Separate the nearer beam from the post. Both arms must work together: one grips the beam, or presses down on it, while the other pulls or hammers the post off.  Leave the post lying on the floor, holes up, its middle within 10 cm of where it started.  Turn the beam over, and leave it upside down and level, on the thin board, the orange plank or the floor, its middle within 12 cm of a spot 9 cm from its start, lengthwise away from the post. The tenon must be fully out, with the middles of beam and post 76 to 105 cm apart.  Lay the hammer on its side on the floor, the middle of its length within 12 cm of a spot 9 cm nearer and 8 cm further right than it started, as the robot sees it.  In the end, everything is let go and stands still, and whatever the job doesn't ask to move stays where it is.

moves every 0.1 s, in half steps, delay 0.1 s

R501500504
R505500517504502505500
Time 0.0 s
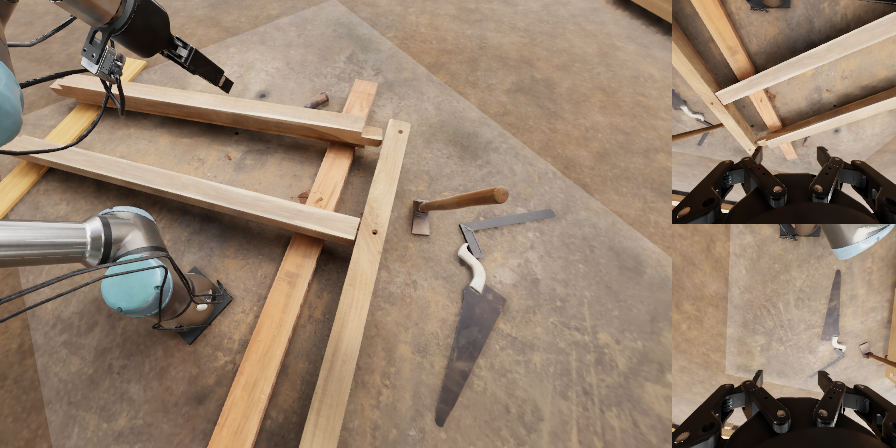C564 R635588216528588537421499561087 L444583365532587538421502561087

R512502538509502510500
R521504565514506519500
R528508594521508525500
R533514624524510534500
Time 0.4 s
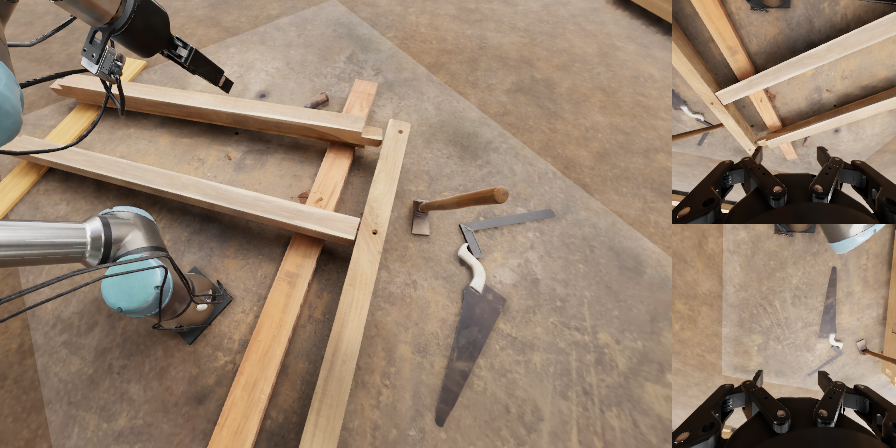C564 R636589220525588540422494562087 L444583365532587538421502561087

R532522654526512542500
R527534684527514552500
R517548711528514560500
R504564736524516568500
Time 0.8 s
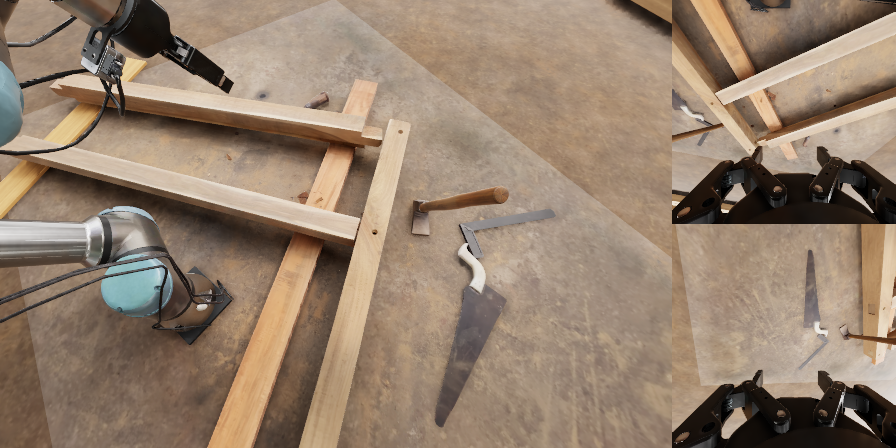C564 R641592240510586550428472564087 L444583365532587538421502561087

R483580755520516576500
R480566701512514559500
R460580712510514564500
R438596721503514568500
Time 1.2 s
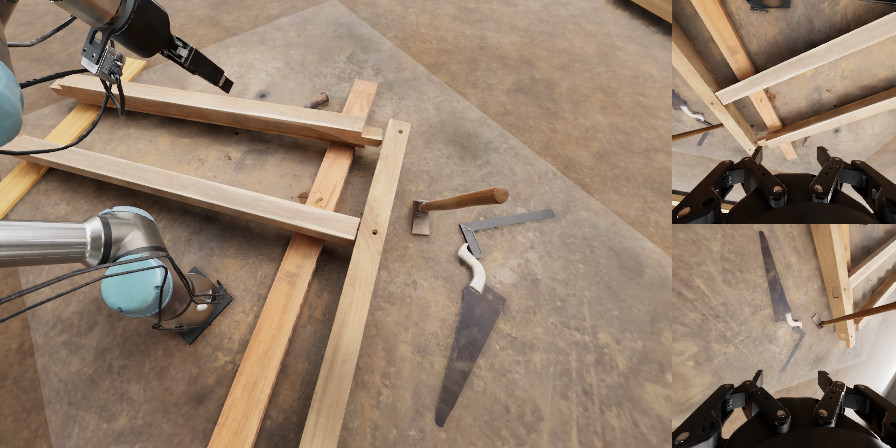C564 R640600264491583556442450565087 L444583365532587538421502561087

R412618744500514578500
R421598695497512562500
R398614700492512566500
R375630701484510568500
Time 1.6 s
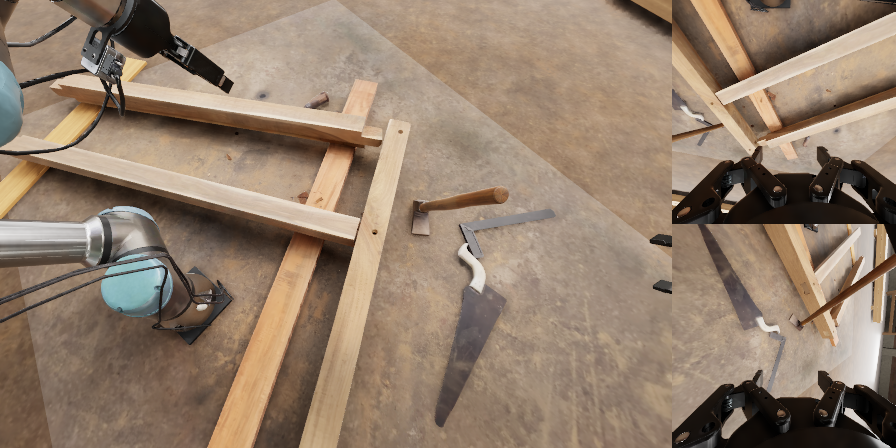C564 R632612291472577558462436567087 L444583365532587538421502561087

R395606657486508555500
R370622665481508559500
R348634664477508560500
R375608628480506548500
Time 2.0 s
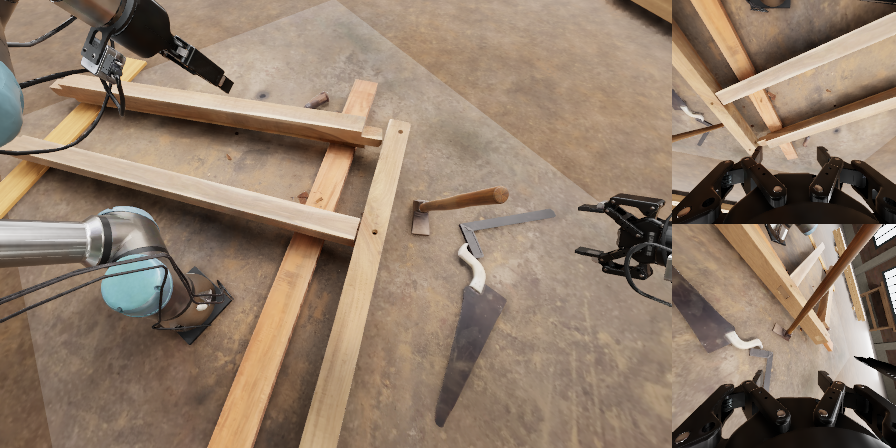C564 R618626312455571554482433572087 L444583365532587538421502561087

R356622628477506552500
R343628619472506551500
R329638615470504551500
R325638604468504550500
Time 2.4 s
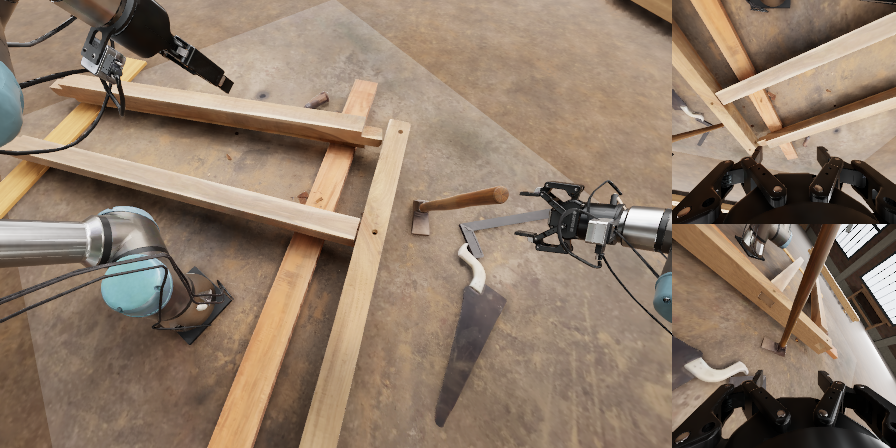C564 R601640328441564549498438579087 L444583365532587538421502561087

R338628585470502543500
R363606565474502536500
R397580545479502526500
R433552528486500517500
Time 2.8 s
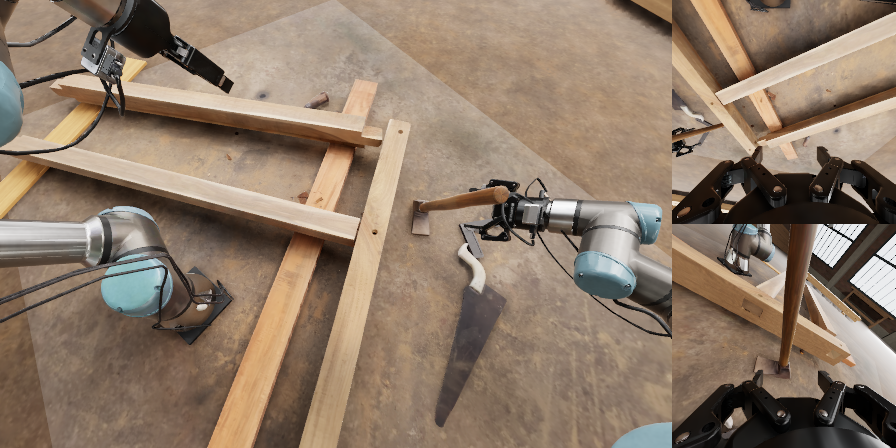C564 R581656339430558542510450586087 L444583365532587538421502561087

R461530517492500509500
R480516509495500506500
R491506505
R497502503
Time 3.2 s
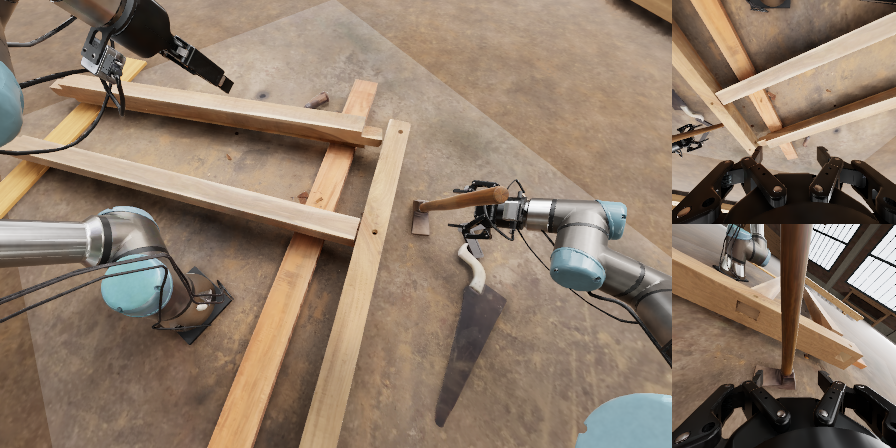C564 R575661341427556540513454588087 L444583365532587538421502561087

hold
hold
hold
hold
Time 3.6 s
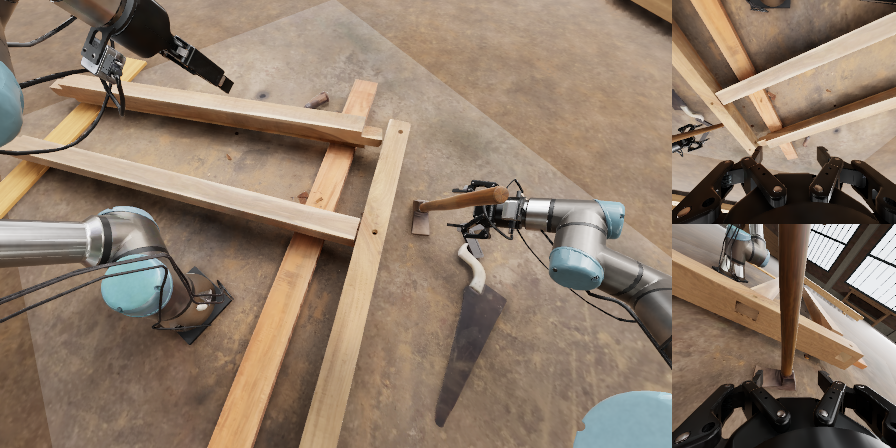C564 R575661342427556539513455588087 L444583365532587538421502561087

R475520512500494500500
R427558534502484499500
R401578544502480499500
R412568539502482499500
R437548526502488499500
R463528516500492500500
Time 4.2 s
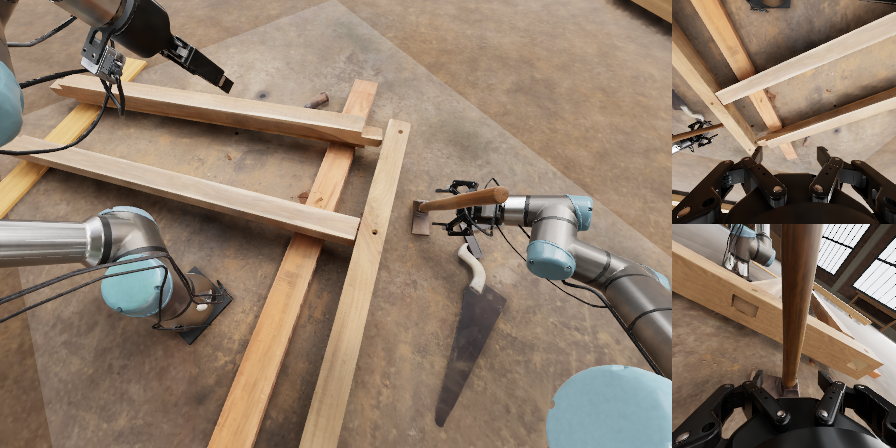C564 R564669346424556534507454589087 L444583365532587538421502561087

R482514508
R492506502
R496504501
hold
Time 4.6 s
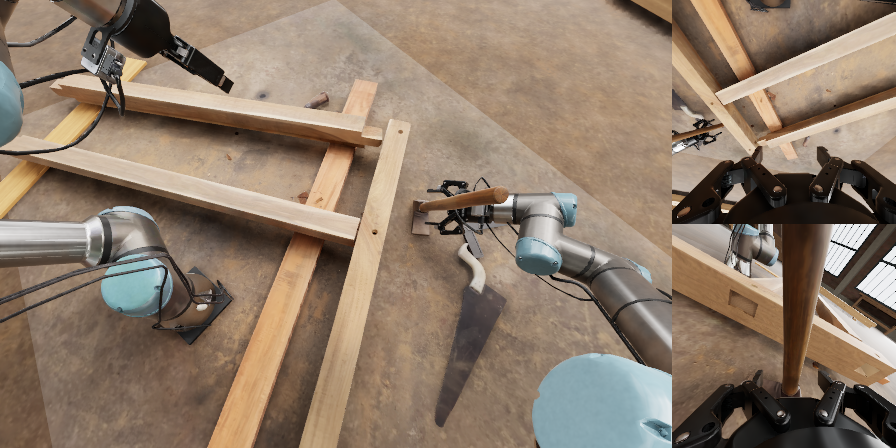C564 R562671347424556533505454589087 L444583365532587538421502561087

hold
hold
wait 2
R502498499499502498460
R502498499500502500460
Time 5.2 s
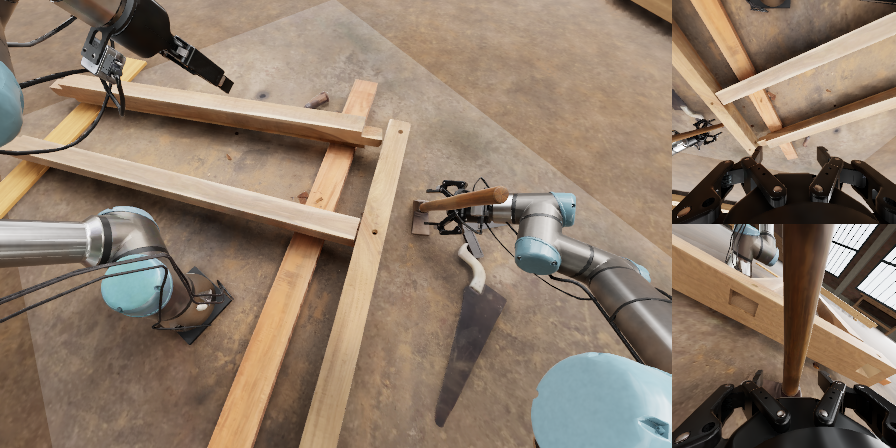C564 R562671347424556532505454589087 L444583365532587538421502561087

R502498499500502500460
hold
R500496500502500499460
R500496500502500499460
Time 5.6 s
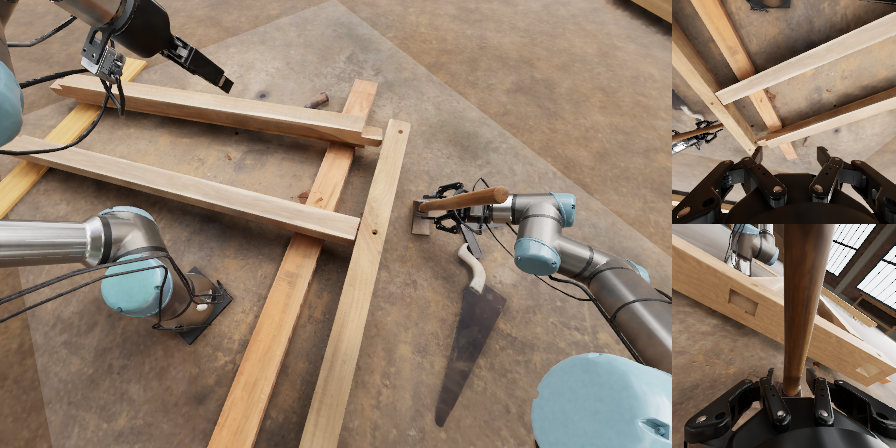C564 R562671347424556533505455589051 L444583365532587538421502561087

R500498500502500499460
R500500500500500500460
R500500500500500500467
R500502500500500500476
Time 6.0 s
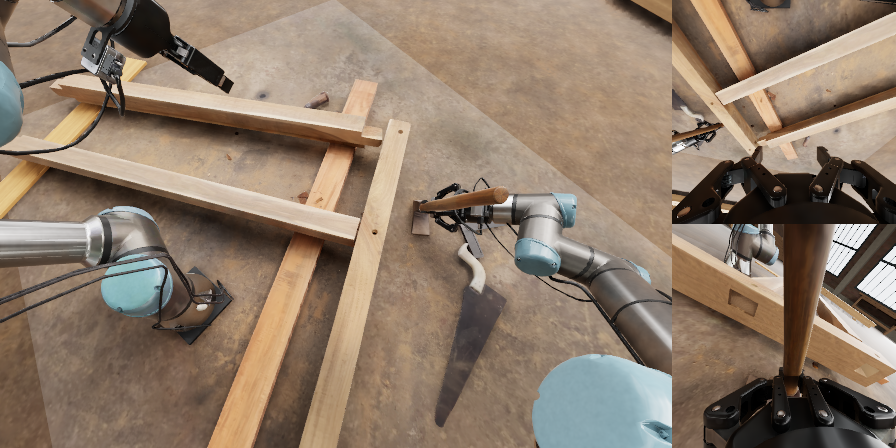C564 R562670347424556533505454589024 L444583365532587538421502561087

R500502500500500500476
R500502500500500500476
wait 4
R499496498
R501490496
R499480490499498498490
R498472486499496496490
R498462482502492493490
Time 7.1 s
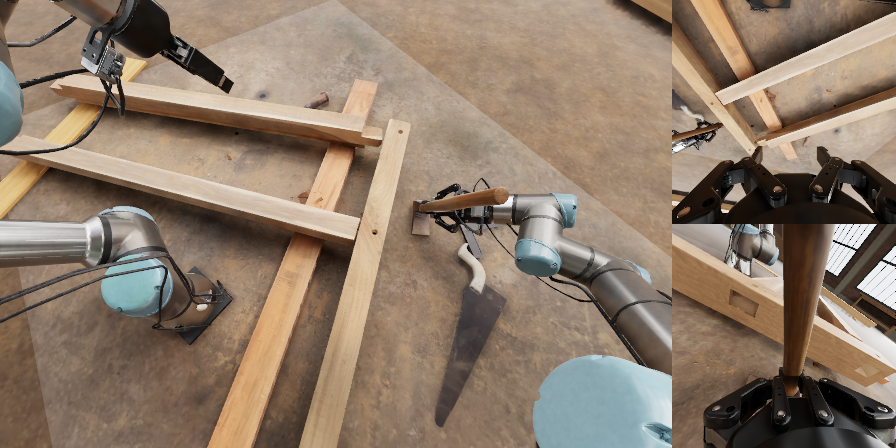C564 R562670347424556533505454589024 L444583365532587538421502561087

R498454482505488490490
R496458480512480484490
R496462480514476479490
R496470482521472474490
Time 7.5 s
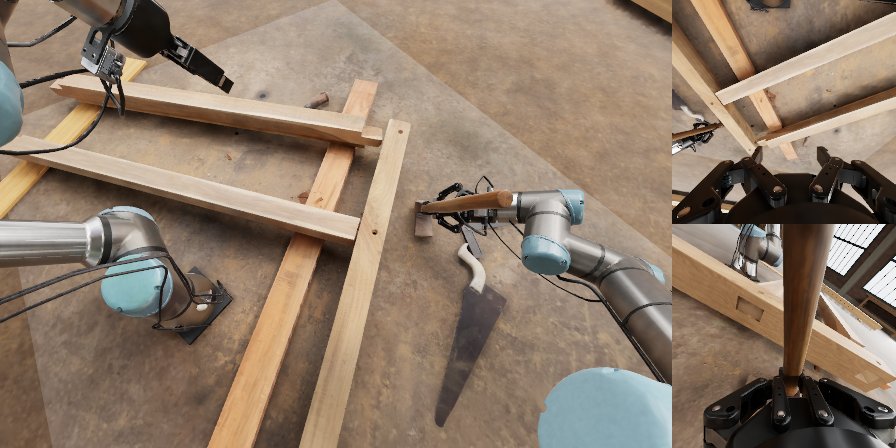C564 R562667344425559530499453588024 L444583365532587538421502561087

R496476482526470471490
R496484482530468468490
R496488482531468467490
R496492480533470464490
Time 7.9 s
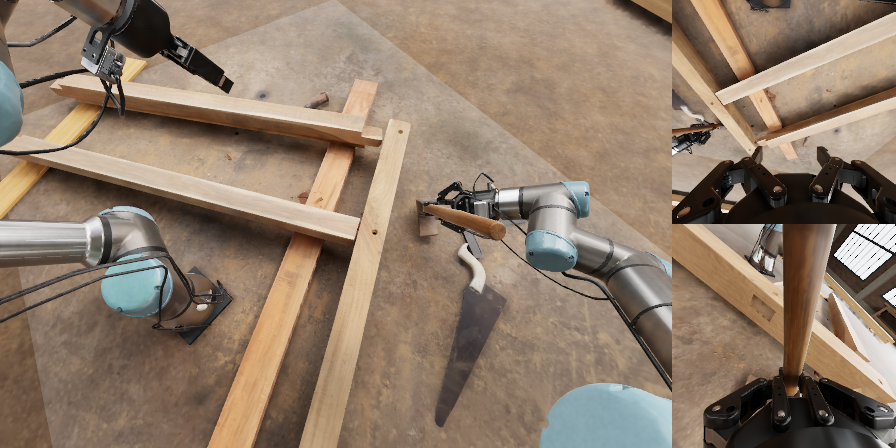C564 R562664342429564527483446582024 L444583365532587538421502561087

R496492482532470462490
R496492482532472461490
R496494482531474459490
R498494482530474457490
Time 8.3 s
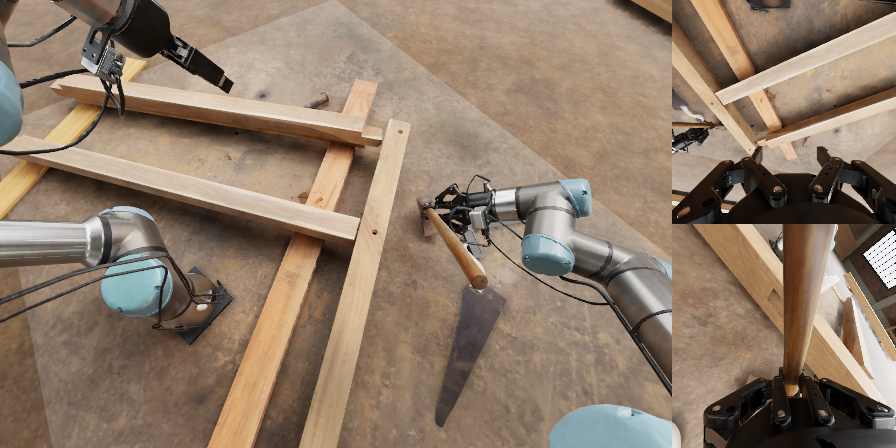C564 R562665339436571528464440572024 L444583365532587538421502561087

R498494482530476455490
R498496482529478453490
R498498482529480453490
R498504482529480451490
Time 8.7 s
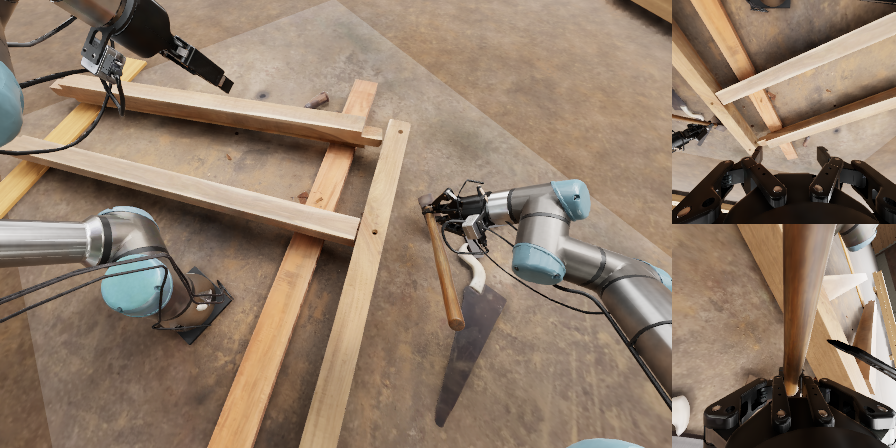C564 R562665337447579531446440560024 L444583365532587538421502561087

R498510482529482451490
R499516484526484450490
R499522484525484448490
R499526484525486448490
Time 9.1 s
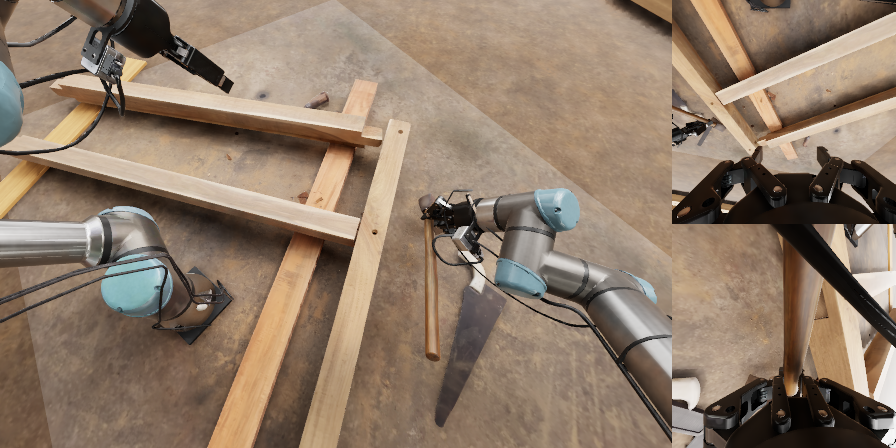C564 R562667334461585536431447549024 L444583365532587538421502561087

R499528484525486446490
R500528485525486446490
R500528487524486444490
R500528494524488444490
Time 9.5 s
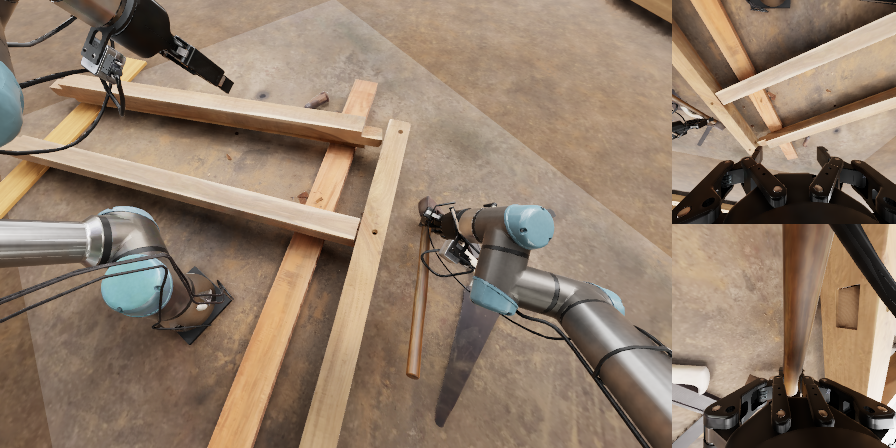C564 R562671332478588543418460540024 L444583365532587538421502561087

R501526497524488444490
R500520500518492457490
R500522500516494459490
R501520502515494462490
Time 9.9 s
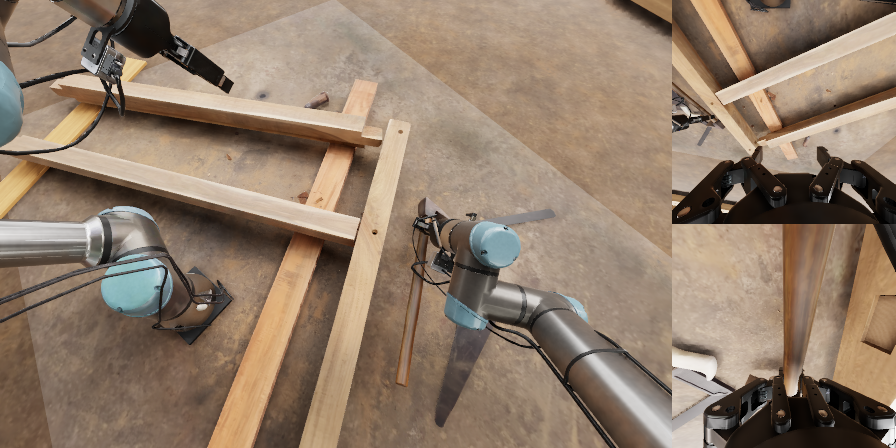C564 R562675331495586550409476533024 L444583365532587538421502561087

R501518502514496464490
R501518502513496469490
R501518502512498471490
R501516502511498475490
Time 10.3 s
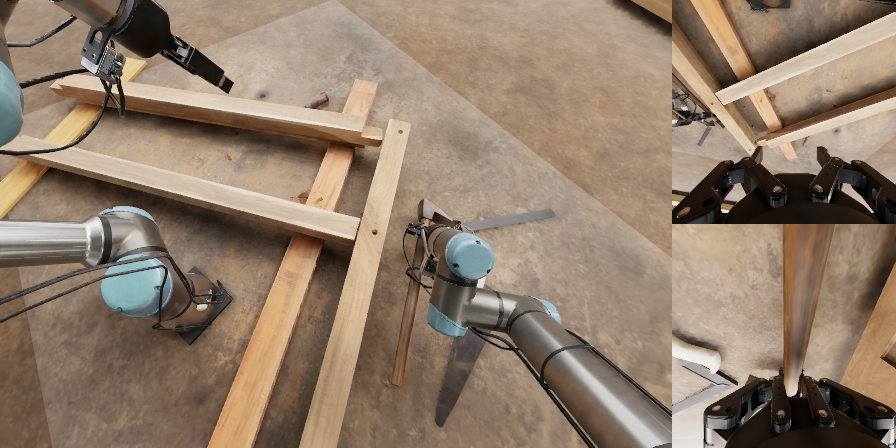C564 R562678331506583555405488530024 L444583365532587538421502561087

R501516502510498478490
R501514502507498483490
R501512502506500487490
R499512503505500490490
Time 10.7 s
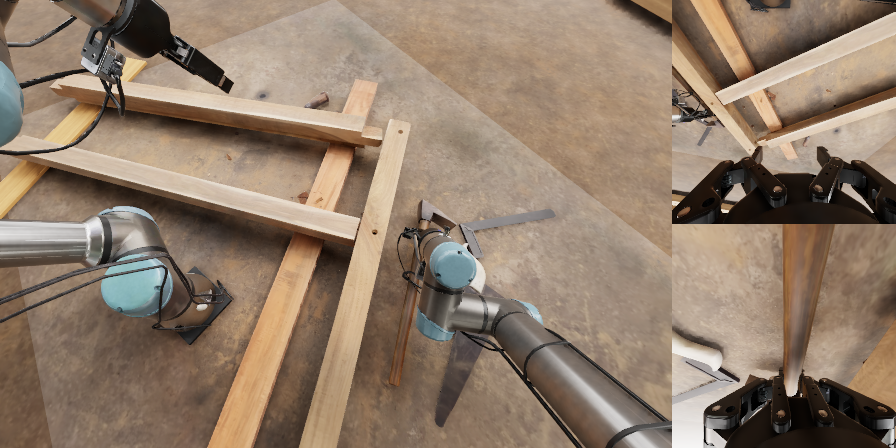C564 R562680331514580558404495529024 L444583365532587538421502561087

R499510503504500492490
R499508503504500492490
R499508503502500493490
R499506503503500495490
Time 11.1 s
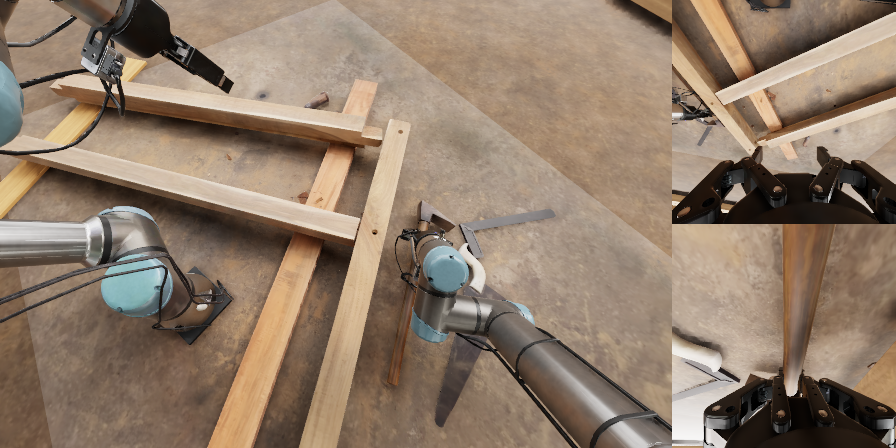C564 R562682331516579559404498529024 L444583365532587538421502561087

R499504503
R499504503
R499504503
R499506503
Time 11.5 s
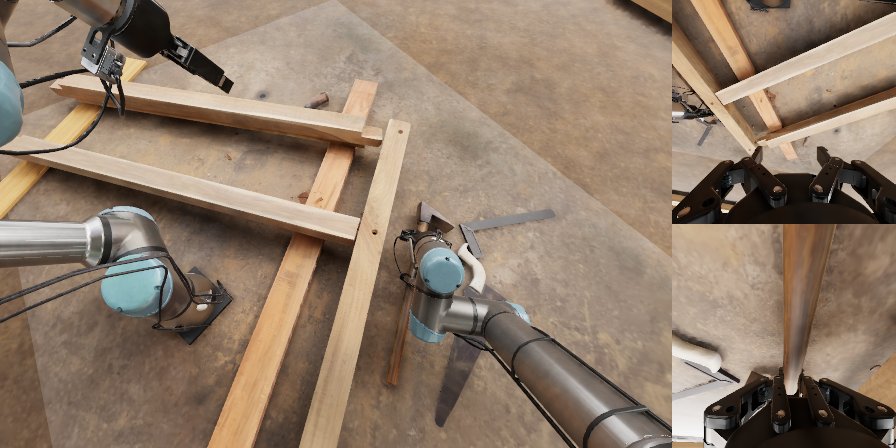C564 R562682332518578560404499529023 L444583365532587538421502561087

R498506501
R498508501
R500506500
R500508500
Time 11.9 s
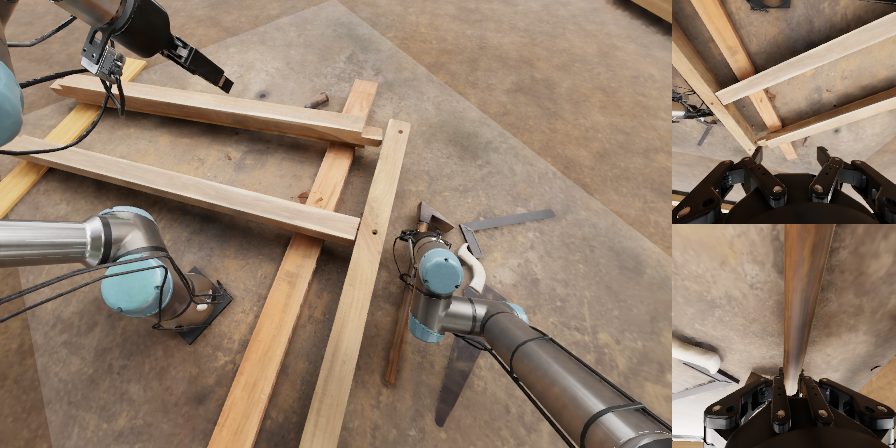C564 R562683332518578560404499529023 L444583365532587538421502561087

R500508500
R500510500
R500508500
R500506500
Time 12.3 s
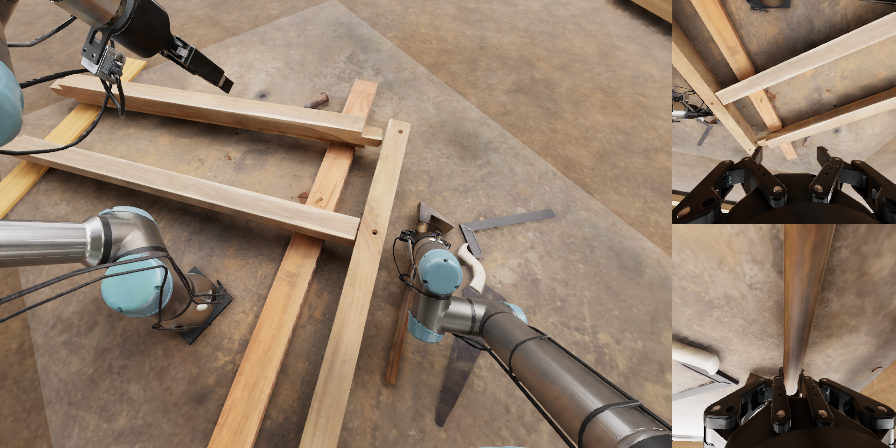C564 R562684332518578560404499529023 L444583365532587538421502561087

hold
hold
hold
hold
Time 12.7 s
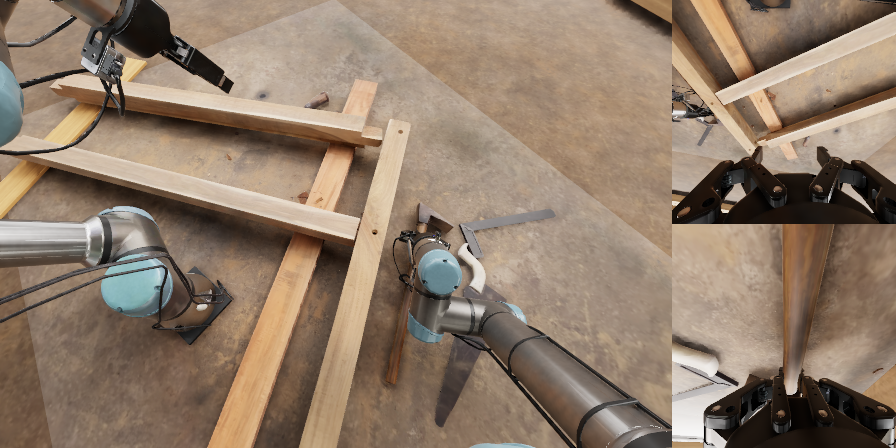C564 R562684332518578560404500529023 L444583365532587538421502561087

hold
hold
R500498500500500500531
R500498500500500500531
R500498500500500500531
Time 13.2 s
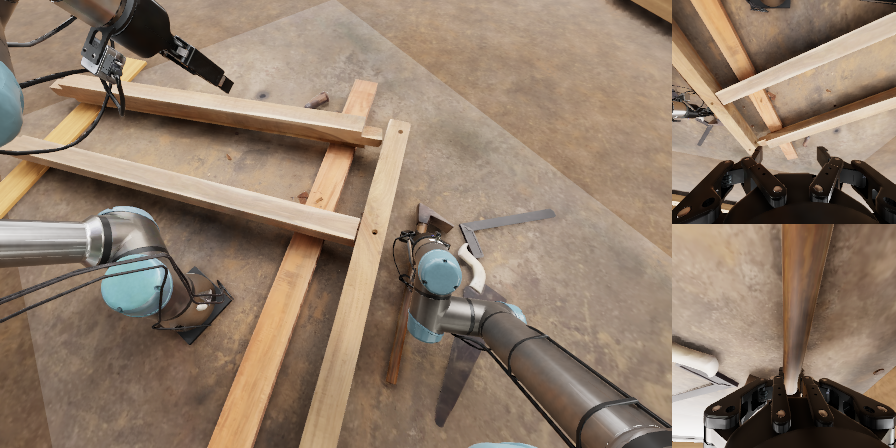C564 R562685332518578560404500529023 L444583365532587538421502561087

R500498500500500500531
R498498501500500500522
R498498501500500500506
hold
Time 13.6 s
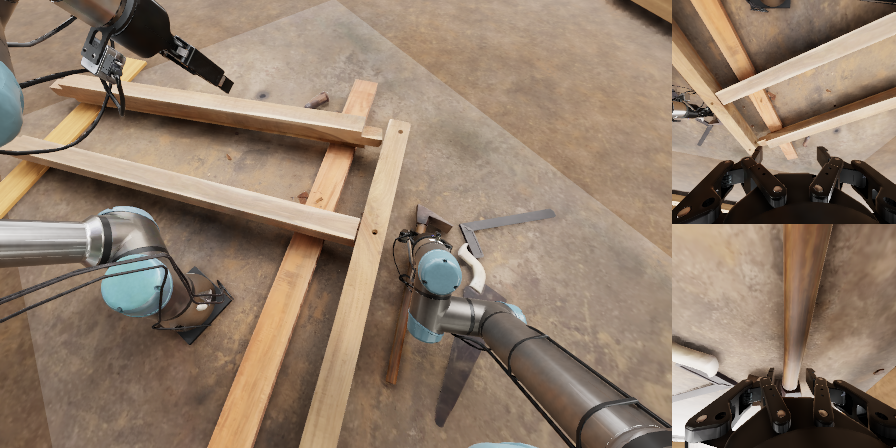C564 R562685332518578560404500529054 L444583365532587538421502561087

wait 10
R501480504
R503426510
R504354511
R502290508
R501262497
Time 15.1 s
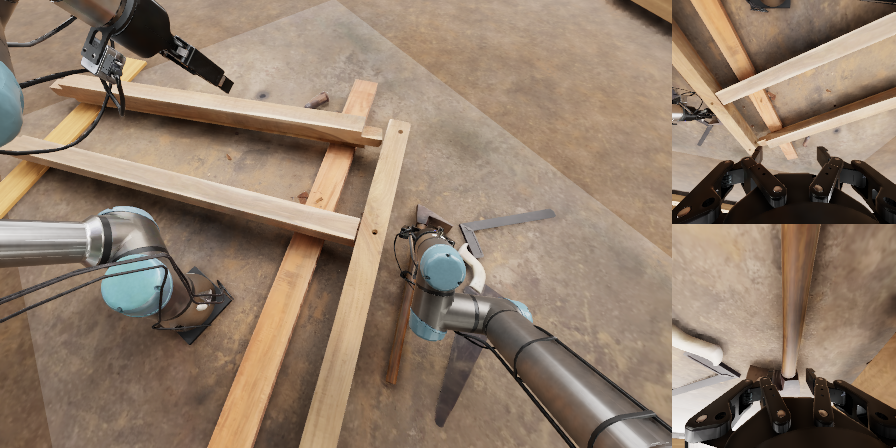C564 R562677333518578560404500529054 L444583365532587538421502561087

R499286490
R500346487
R499406490
R500450494
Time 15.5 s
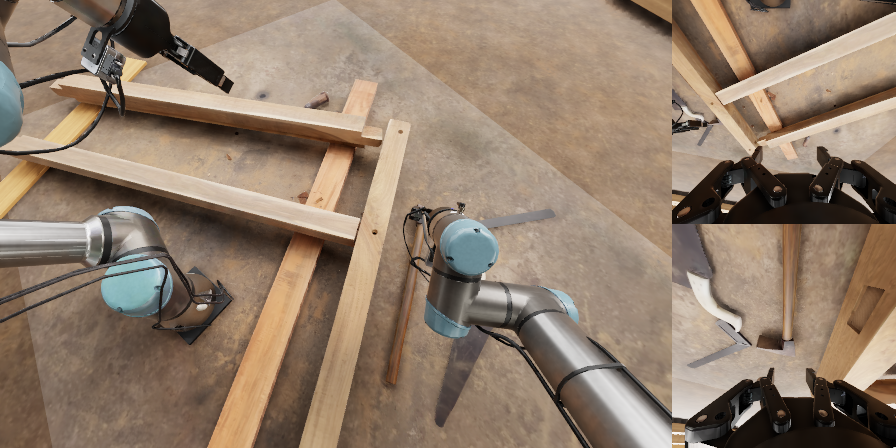C564 R562652332518578560404500529054 L444583365532587538421502561087

R501476496
R501488497
R502494499
hold
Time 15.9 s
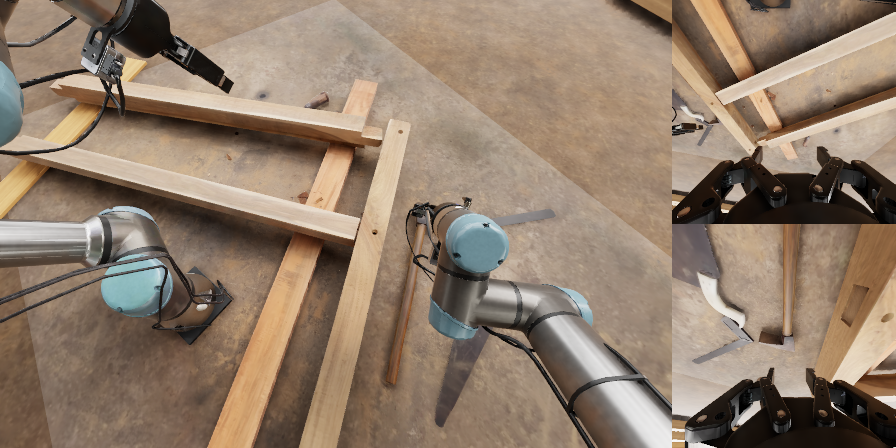C564 R562647332518578560404500529054 L444583365532587538421502561087

hold
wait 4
R495504506
R485504519494498502500
R469506541489498504500
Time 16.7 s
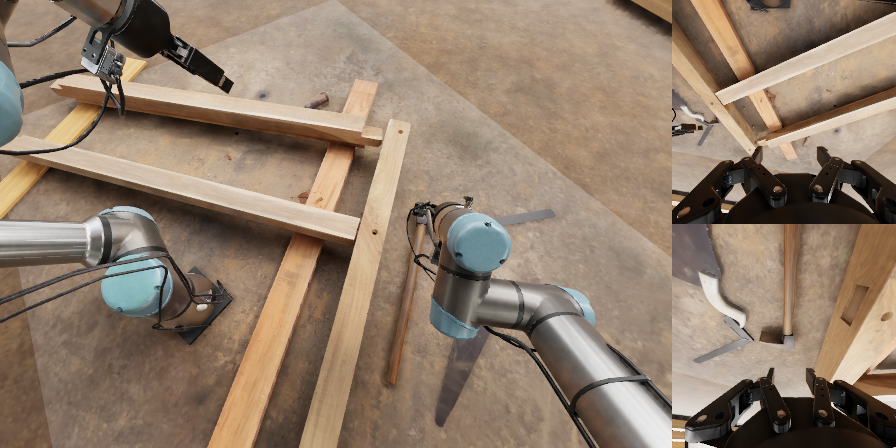C564 R562647332518578560404500529054 L444583365532587538421502561087

R450510562479498507500
R429510581471498509500
R413510591465498509500
R397508592461498508500
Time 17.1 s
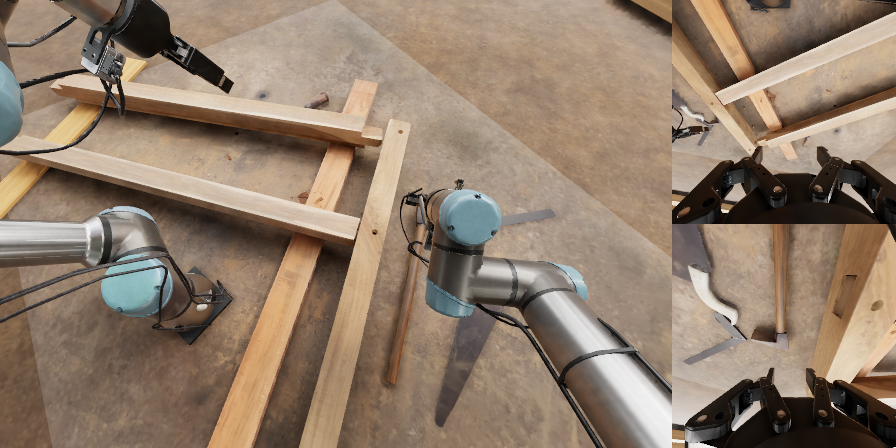C564 R558647339516582554404500528054 L444583365532587538421502561087

R386504584458498507500
R382502571456498508500
R383498556458498505500
R393496538461498504500
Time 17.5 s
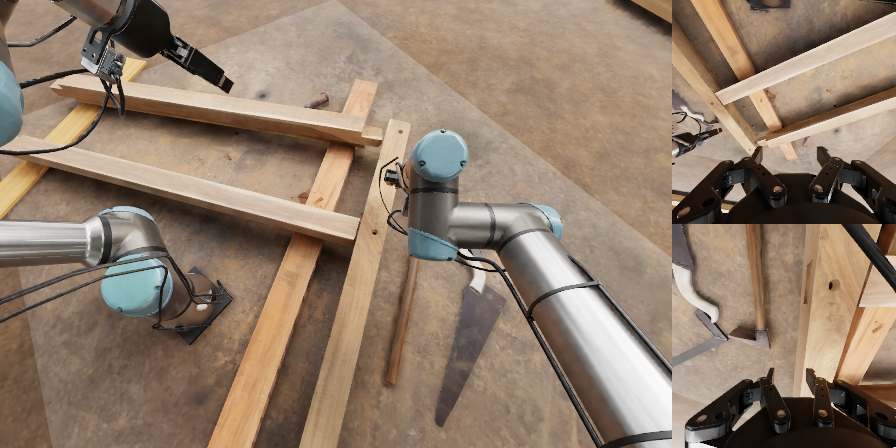C564 R545648350512591540404501527054 L444583365532587538421502561087

R407496523467498502500
R428496512475500502500
R454500506484500501500
R471502503490500501500
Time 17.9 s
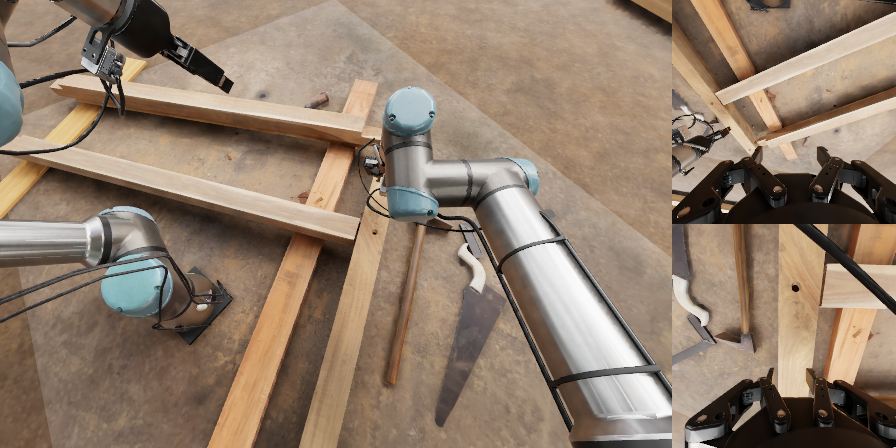C564 R534647354510596527404503526054 L444583365532587538421502561087

R485502500
R491504499
R494504500
R496504499
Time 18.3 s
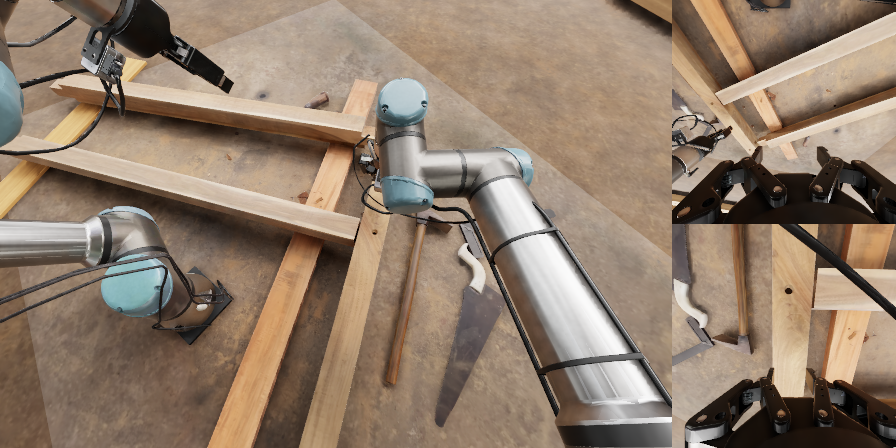C564 R531647354510597524404504526054 L444583365532587538421502561087

R496504499
hold
hold
hold
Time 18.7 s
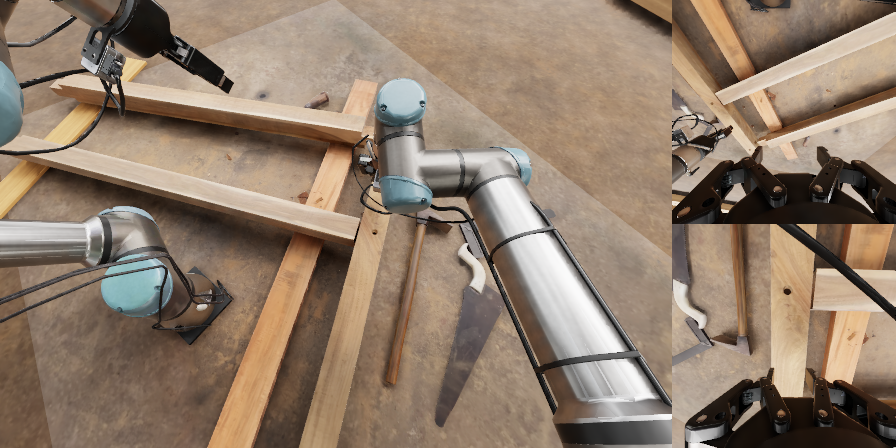C564 R531647354510597524404504526054 L444583365532587538421502561087

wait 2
L497502505500498500500
L491504518498492501500
L479510538494482502500
L461518563490470503500
L441526590489456504500
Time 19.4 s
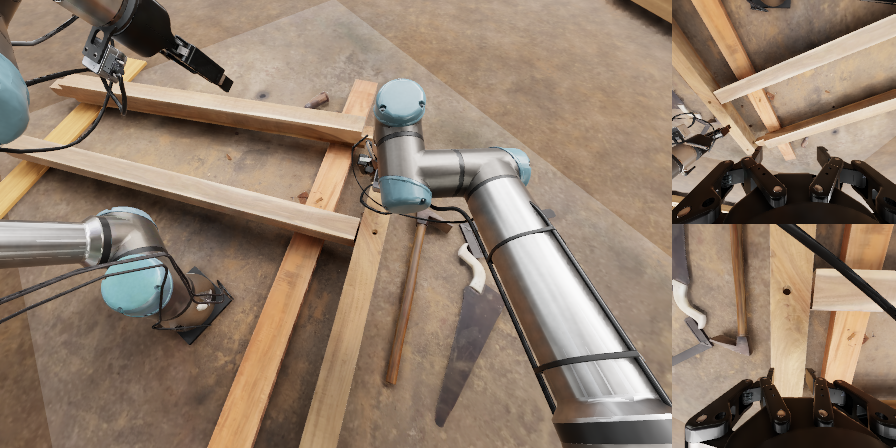C564 R531647354510597524404504526054 L443584367530587538419502558087

L415538615484444503500
L386550637480432504500
L354562654478420503500
L317576663475412502500
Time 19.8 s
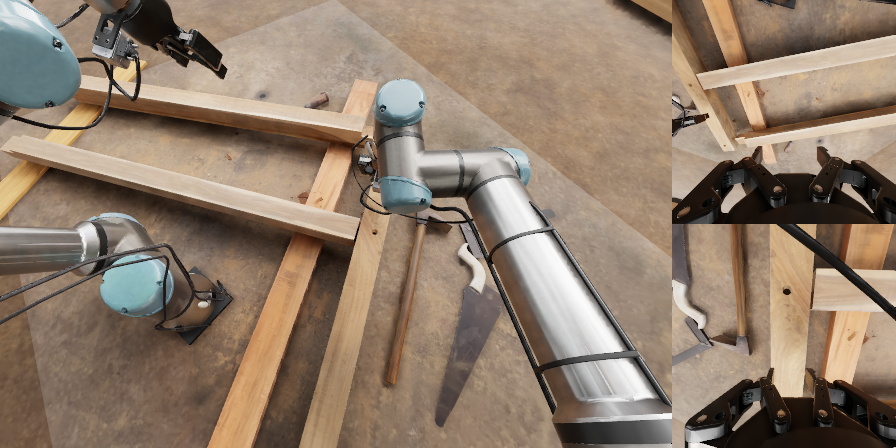C564 R531647354510597524404504526054 L433588380520590538408504539087

L347562626481430500500
L317574625479424498500
L285586621478418497500
L322572594482434497500
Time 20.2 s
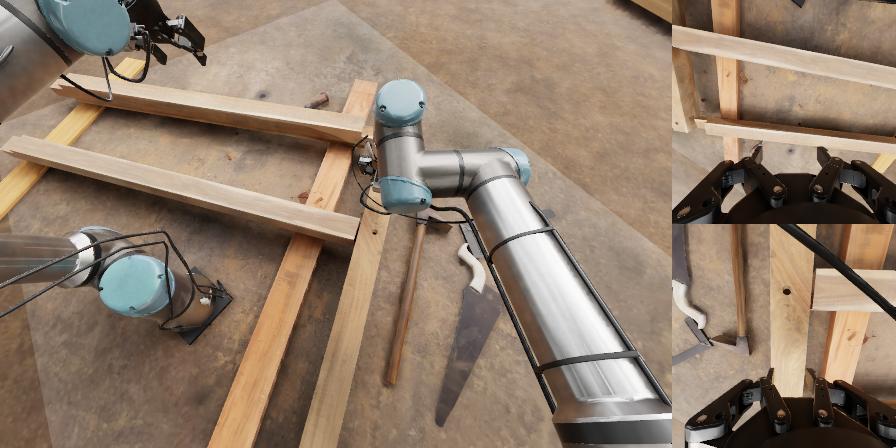C564 R531647354510597524404504526054 L413597397507594534400506507087

L279588591480424496500
L240604581477416495500
L284586560482432495500
L244604546479424494500
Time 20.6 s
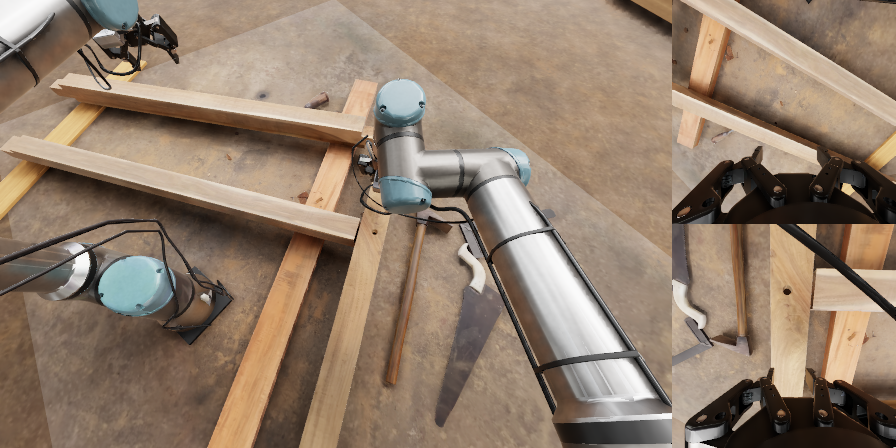C564 R531647354510597524404504526054 L383609410498597525405506470087

L309578527486444494500
L267598513483434493500
L229616492482424491500
L276598487485438492500
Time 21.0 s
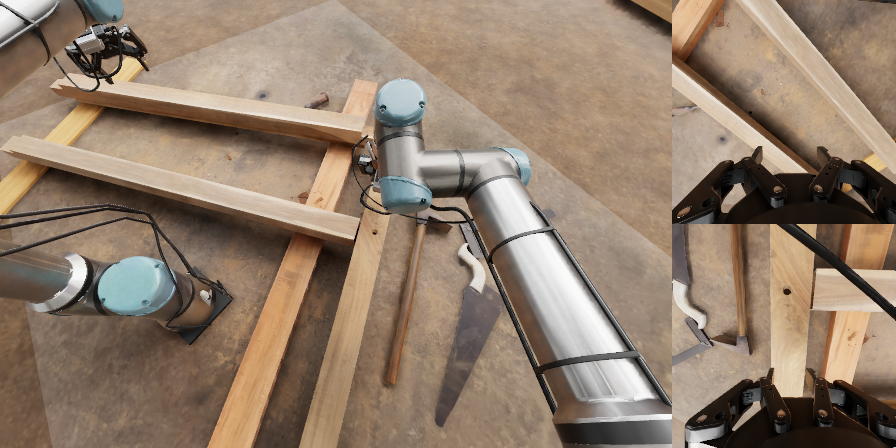C564 R531647354510597524404504526054 L360618413495598518415505448087

L246614465484430490500
L313584467489450493500
L288598446489442491500
L270610424486436490500
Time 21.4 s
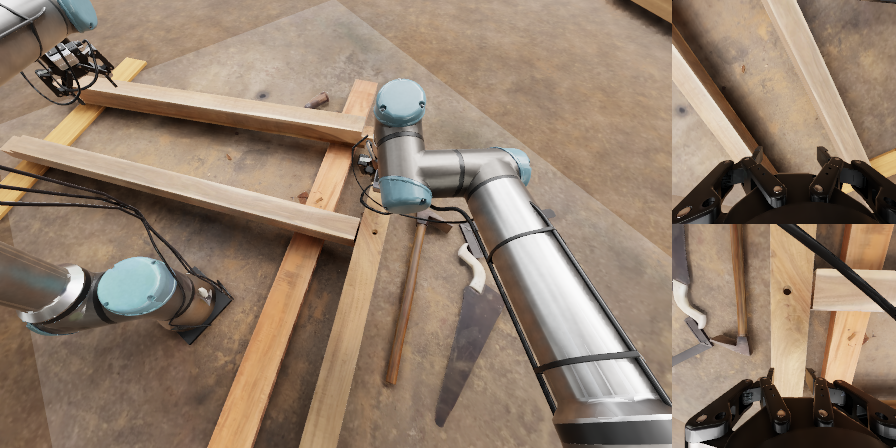C564 R531647354510597524404504526054 L331631410494599511432504427087

L316590435489448493500
L306598417489446491500
L315598408491448490500
L323598399491448490500
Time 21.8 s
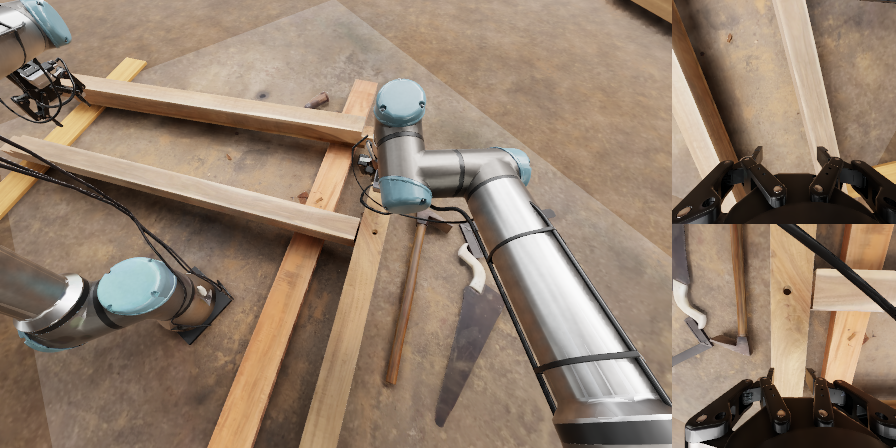C564 R531647354510597524404504526054 L307643402496600504451502413087

L344588405493454492500
L383568422494464494500
L423546449496476495500
L457526470497486497500
